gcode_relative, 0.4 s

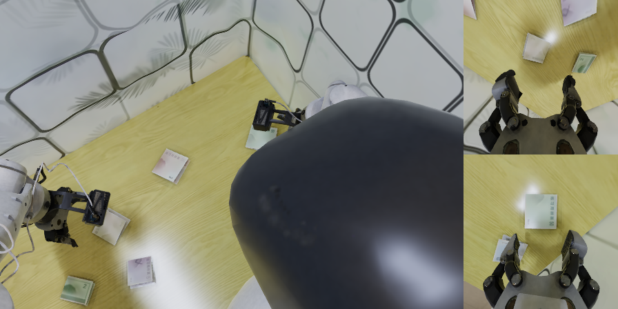R 396 -249 41, 33 30 -90, 67 -74 0, 89. L 454 272 119, -15 -19 -97, -77 64 0, 86. Camera 114 87 1049, 29 -19 -94, -55 -84 0

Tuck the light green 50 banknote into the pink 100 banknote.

T1 G91 G1 X2.3 Y4.9 Z-9.0 A0.0 B0.0 C0.0 S90.0
T2 G91 G1 X0.0 Y0.0 Z0.0 A0.0 B0.0 C0.0 S85.3
